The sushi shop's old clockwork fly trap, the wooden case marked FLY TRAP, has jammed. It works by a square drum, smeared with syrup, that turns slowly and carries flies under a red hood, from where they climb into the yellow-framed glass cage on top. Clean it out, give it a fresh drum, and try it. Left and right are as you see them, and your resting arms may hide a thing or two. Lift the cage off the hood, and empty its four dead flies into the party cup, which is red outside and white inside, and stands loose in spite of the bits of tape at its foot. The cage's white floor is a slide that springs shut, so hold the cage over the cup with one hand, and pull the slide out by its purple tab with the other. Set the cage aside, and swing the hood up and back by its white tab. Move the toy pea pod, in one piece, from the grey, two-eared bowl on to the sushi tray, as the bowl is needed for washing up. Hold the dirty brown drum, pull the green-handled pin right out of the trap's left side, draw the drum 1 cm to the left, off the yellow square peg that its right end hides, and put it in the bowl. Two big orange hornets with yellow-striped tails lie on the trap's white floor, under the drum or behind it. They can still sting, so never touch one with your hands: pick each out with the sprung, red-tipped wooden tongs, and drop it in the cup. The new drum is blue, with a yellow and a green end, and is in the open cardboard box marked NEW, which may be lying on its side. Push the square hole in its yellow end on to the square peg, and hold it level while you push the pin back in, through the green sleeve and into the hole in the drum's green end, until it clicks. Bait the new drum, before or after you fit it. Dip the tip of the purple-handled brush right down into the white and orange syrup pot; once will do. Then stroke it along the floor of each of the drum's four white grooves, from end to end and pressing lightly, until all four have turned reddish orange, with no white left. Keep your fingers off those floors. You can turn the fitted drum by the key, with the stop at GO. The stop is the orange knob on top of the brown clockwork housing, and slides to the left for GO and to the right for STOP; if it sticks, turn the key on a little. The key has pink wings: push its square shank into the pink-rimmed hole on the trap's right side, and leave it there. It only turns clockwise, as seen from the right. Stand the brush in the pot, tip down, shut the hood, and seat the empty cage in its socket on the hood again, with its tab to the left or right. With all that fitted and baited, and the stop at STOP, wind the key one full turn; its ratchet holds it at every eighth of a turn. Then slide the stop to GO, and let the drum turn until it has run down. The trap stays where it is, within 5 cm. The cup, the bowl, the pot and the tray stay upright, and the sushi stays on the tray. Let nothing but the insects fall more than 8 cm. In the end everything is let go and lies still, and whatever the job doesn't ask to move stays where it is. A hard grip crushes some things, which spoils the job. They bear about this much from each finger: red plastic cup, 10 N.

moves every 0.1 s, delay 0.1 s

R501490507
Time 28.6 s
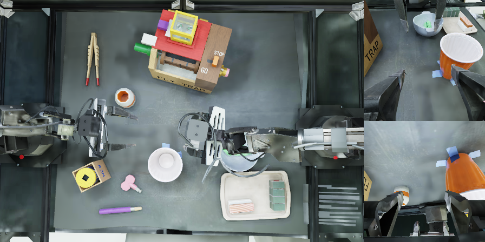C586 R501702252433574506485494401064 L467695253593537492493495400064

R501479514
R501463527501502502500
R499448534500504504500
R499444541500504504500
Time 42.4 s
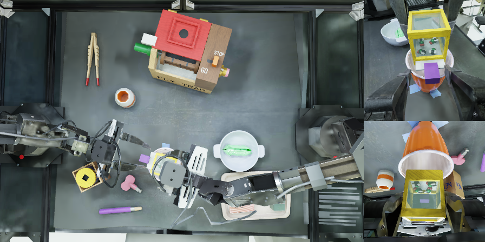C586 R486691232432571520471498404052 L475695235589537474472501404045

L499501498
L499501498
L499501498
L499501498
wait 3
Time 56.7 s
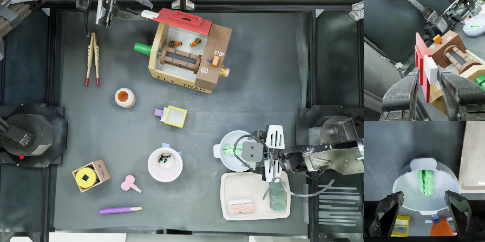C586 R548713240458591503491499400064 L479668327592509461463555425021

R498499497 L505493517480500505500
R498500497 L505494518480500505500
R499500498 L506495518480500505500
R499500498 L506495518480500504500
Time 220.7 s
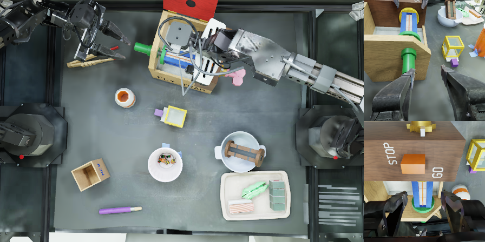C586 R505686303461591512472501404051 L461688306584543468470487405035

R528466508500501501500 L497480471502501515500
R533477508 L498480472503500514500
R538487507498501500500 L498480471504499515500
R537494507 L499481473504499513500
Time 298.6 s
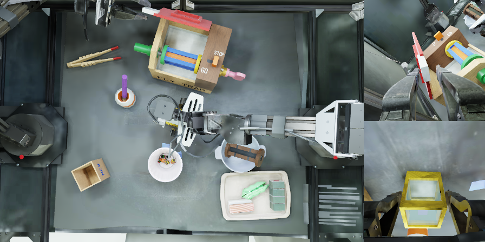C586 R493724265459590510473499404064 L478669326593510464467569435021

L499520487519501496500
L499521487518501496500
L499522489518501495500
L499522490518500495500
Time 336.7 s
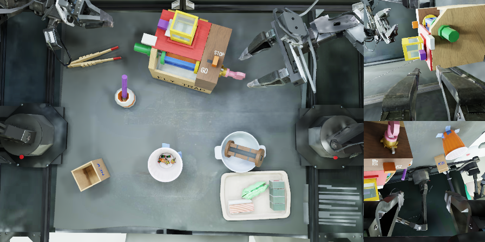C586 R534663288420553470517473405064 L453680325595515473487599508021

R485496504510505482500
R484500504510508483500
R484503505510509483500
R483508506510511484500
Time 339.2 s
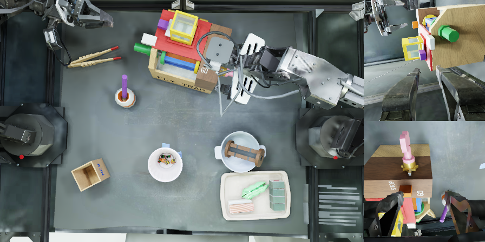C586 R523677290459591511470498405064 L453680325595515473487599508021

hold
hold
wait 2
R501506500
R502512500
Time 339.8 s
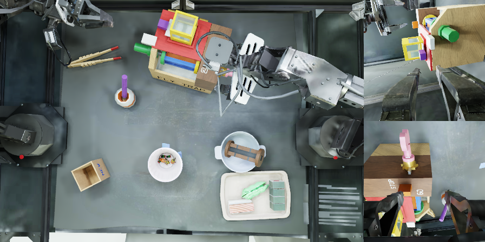C586 R522677290459590511471499404064 L453680325595515473487599508021

R503517499
R504520499
R503518499
R503516498
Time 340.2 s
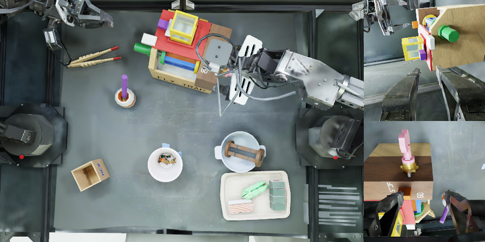C586 R522681291458590512471499404064 L453680325595515473487599508021

R503511498
R504509498
R498507500
R492507501
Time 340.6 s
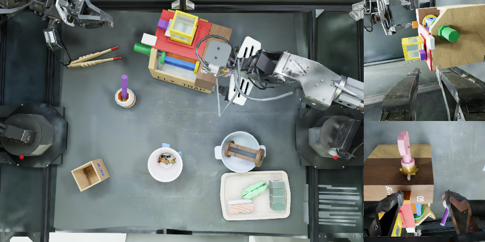C586 R522683291458590512471499404064 L453680325595515473487599508021

R487504503
R484501504
R483500504
R483500504
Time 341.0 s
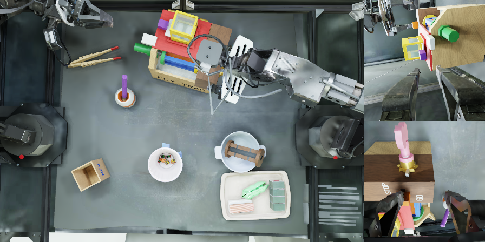C586 R518684292459590511471499404064 L453680325595515473487599508021

R489499502
R493499501
R492497501
R492498501
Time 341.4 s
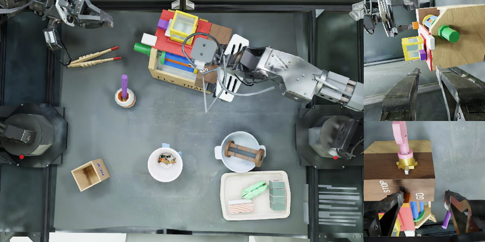C586 R516685292461591511470498405064 L453680325595515473487599508021

R501497498
R510497496
R512483495
R512471495
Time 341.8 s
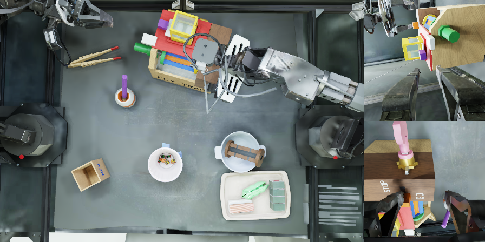C586 R518683292459591512471499404064 L453680325595515473487599508021

R524465491
R535460487
R540465484
R541475484
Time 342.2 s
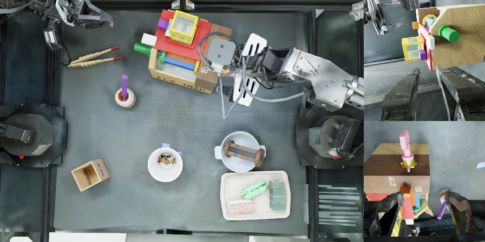C586 R526670287458590512472499404064 L453680325595515473487599508021

R541483484
R528492491
R528492491
R530493491499503499500
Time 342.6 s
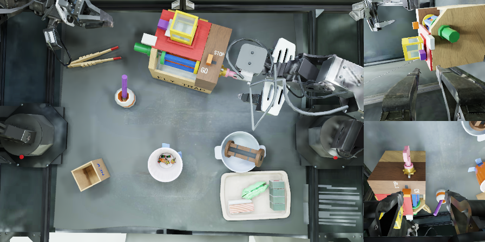C586 R535665283458590512473500404064 L453680325595515473487599508021

R531490490499503499500
R527493491498502499500
R518498495498502498500
R515501497499502498500
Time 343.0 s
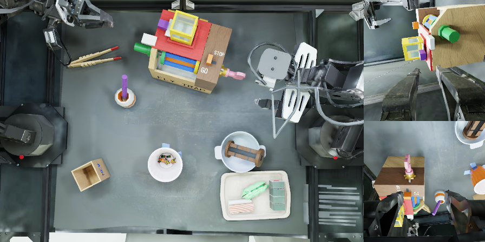C586 R544660279457589512472499404064 L453680325595515473487599508021

R514501497
R514500497
R513501497
R512503497
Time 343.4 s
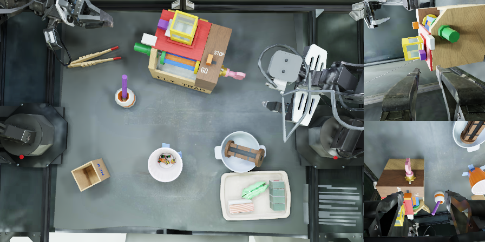C586 R548658278457589512472500404064 L453680325595515473487599508021

R511504498498502498500
R511503498498502498500
R511503498498502498500
R508504500498502498500
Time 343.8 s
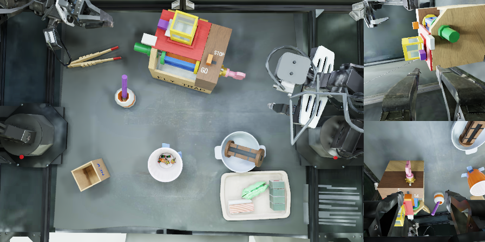C586 R550657277457590512472500404064 L453680325595515473487599508021

R505505500
R503506501
R503506501
R503506501
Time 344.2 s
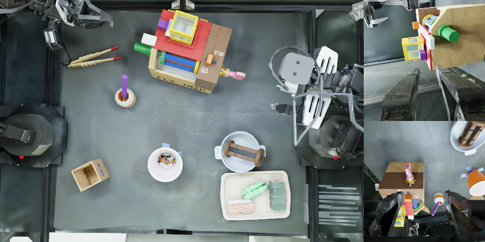C586 R551657276457590512471499404064 L453680325595515473487599508021

R503506501
R502505501
R501504500
R500502500
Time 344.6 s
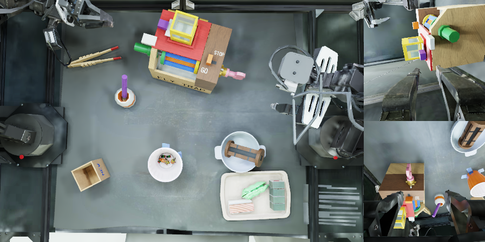C586 R552658277458590512471499404064 L453680325595515473487599508021

R500502500
hold
hold
hold
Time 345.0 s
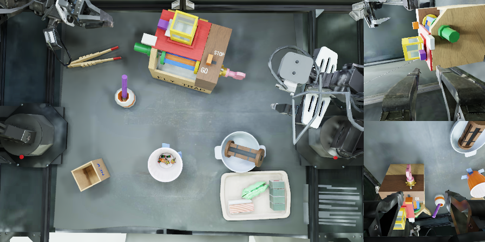C586 R552658277459590512470499405064 L453680325595515473487599508021

hold
hold
hold
hold
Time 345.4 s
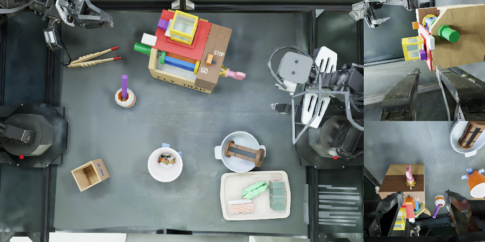C586 R552658277459590511470499405064 L453680325595515473487599508021

hold
hold
hold
hold
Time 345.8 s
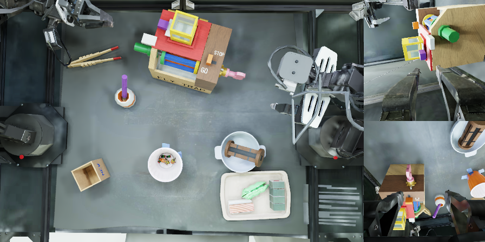C586 R552658277459590511470499405064 L453680325595515473487599508021

hold
hold
hold
hold
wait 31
done
